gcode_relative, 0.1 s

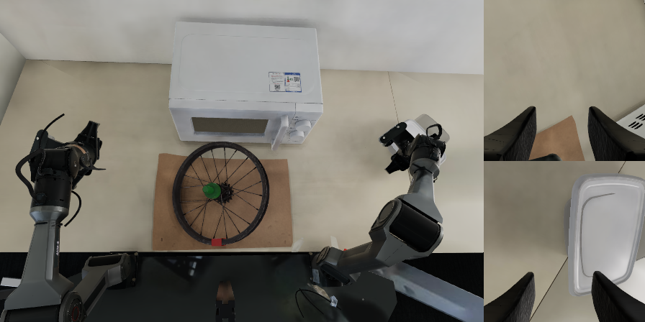R 319 -557 147, 23 -36 -90, 51 -75 43, 47. L 280 345 256, 43 15 -89, 86 -36 35, 41. Camera 17 2 984, 32 -6 -95, -1 -100 6

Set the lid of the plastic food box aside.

T1 G91 G1 X0.0 Y0.0 Z0.0 A0.0 B0.0 C0.0 S45.9
T2 G91 G1 X-0.2 Y-0.7 Z0.4 A0.0 B0.0 C0.0 S42.3
